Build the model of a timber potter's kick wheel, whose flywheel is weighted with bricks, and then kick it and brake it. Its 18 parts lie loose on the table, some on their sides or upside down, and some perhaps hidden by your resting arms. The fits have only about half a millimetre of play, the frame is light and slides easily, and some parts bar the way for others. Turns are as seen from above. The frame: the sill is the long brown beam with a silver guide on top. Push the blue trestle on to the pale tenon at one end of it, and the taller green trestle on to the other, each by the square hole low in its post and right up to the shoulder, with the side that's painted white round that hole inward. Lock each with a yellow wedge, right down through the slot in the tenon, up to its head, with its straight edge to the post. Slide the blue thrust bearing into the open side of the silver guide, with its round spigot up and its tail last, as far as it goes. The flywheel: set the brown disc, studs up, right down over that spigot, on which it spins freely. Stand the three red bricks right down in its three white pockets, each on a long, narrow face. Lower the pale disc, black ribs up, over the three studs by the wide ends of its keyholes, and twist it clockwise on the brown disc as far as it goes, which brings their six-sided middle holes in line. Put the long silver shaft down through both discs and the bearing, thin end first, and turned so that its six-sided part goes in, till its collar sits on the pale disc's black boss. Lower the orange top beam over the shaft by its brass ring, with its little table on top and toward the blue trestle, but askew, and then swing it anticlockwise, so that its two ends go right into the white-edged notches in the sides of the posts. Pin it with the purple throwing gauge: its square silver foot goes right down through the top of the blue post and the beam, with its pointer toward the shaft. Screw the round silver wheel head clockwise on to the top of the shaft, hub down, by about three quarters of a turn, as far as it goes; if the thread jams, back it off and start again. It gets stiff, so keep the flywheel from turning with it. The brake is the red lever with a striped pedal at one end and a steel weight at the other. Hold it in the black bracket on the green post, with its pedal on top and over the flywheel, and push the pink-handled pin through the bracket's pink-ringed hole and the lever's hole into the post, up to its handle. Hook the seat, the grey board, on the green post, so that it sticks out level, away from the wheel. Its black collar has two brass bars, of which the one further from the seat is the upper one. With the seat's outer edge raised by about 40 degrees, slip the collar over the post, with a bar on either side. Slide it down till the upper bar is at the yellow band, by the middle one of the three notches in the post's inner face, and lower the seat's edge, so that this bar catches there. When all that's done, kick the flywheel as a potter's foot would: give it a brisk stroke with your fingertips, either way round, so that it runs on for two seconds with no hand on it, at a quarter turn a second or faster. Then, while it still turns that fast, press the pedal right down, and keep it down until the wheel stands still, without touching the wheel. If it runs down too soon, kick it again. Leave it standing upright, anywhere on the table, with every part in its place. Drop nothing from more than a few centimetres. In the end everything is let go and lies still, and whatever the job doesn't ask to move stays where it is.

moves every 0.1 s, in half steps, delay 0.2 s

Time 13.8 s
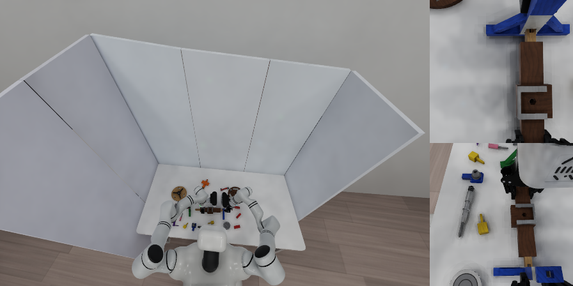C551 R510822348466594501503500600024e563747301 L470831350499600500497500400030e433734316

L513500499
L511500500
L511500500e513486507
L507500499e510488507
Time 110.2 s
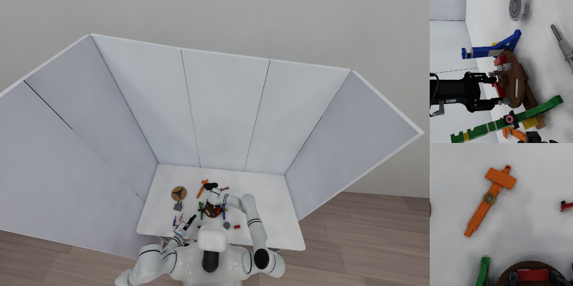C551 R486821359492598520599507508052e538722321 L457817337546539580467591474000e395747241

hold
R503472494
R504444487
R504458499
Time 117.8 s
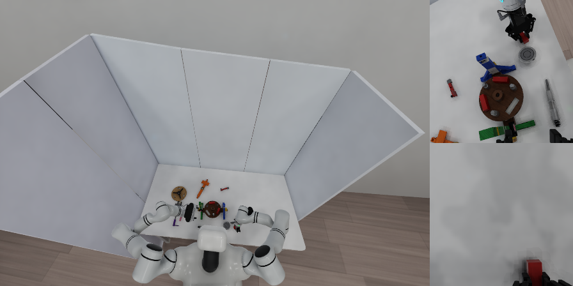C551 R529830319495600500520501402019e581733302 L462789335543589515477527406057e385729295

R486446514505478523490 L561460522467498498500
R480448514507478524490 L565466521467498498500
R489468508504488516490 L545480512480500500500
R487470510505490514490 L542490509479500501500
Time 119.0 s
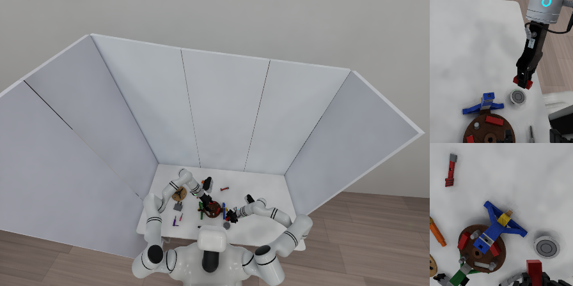C551 R511802328448585504556538426019e596722293 L486783341542587474482480404057e417718322

R457472516514482526490
R456476515515484524490
R455476514517482526490
R457482514518484527490
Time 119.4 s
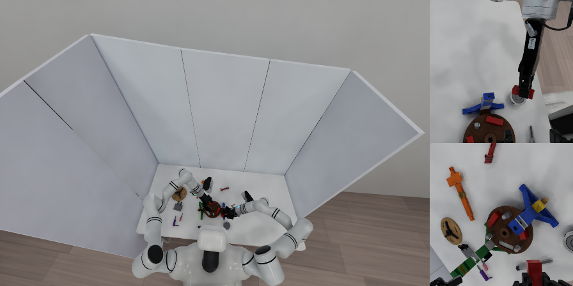C551 R503796332433574505558557441019e595727290 L486783341542587474482480404057e417718322

R462484512518486524490
R475492502510492516490
R479492504508494514490
R479494507511492514490
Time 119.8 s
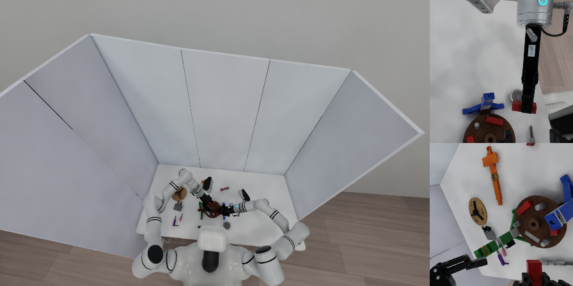C551 R496793334422562506553572455019e592734288 L486783341542587474482480404057e417718322

R479494504511494514490
R484494501507494510490
R487496501506496511490
R484496504510494513490e480528488
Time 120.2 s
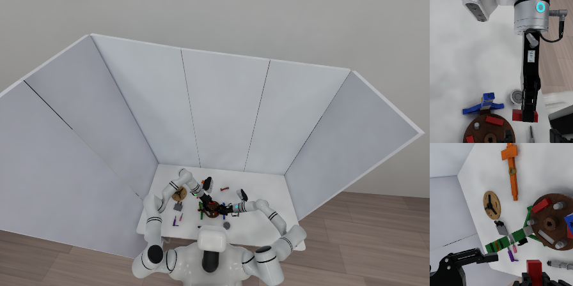C551 R492792335416554506549579464019e589739286 L486783341542587474482480404057e417718322

R482498501510494513490
R483498503510494513490
R489496500506496509490
R494496500
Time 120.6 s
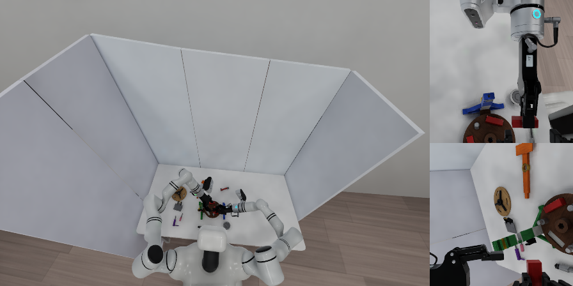C551 R489792337412547507544586473019e586743285 L486783341542587474482480404057e417718322

hold
hold
hold
L507516496
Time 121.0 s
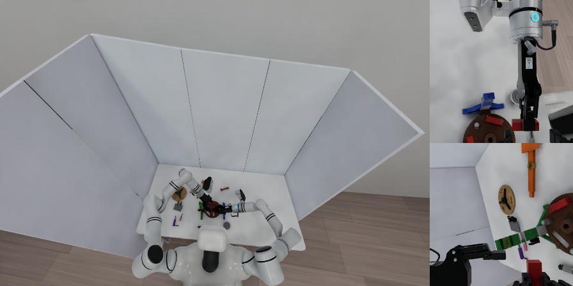C551 R489792337411545506543587474019e585744284 L486783341542587474482480404057e417718322

L514528492
L516530490
L513522493501502499500
L509514494
L506514494
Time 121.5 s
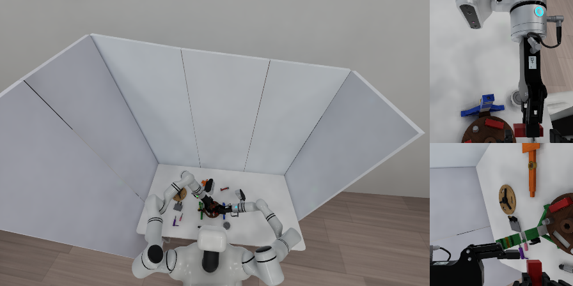C551 R489792337411545506542587474019e585744284 L488787339542587475482481404057e418720322

L506514494
L506514494
L507512496
L506514497
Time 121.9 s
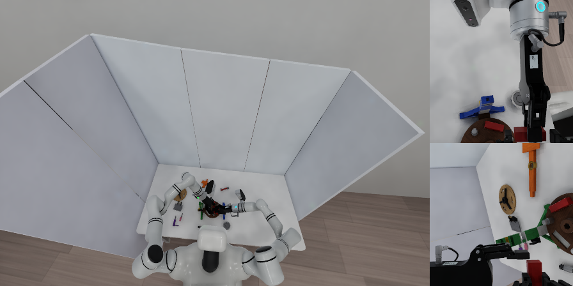C551 R489792337411545506542587474019e585744284 L489790338542587475481481404057e419722321

L506512497
L501508499500500500460
L501504499500500500460
L500502500500500500460
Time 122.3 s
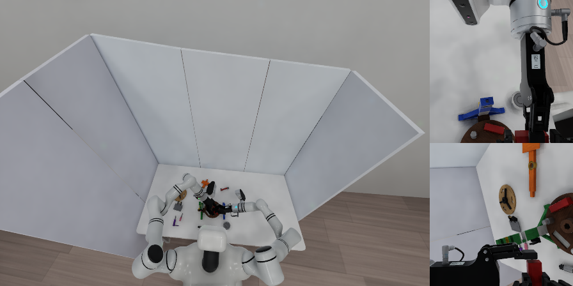C551 R489792337411545506542587474019e585744284 L491791338542587475481481404045e419723321

L500502500500500500460
L500502500500500500460
L500502500500500500460
hold
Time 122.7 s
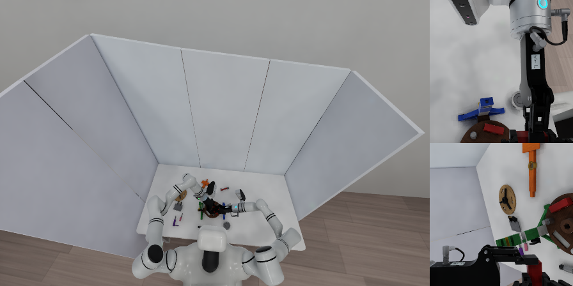C551 R489792337411545506542587474019e585744284 L491791338542587475481481404044e419723321

hold
hold
hold
R500500500500500500514
R500500500500500500509
R500500500500500500507
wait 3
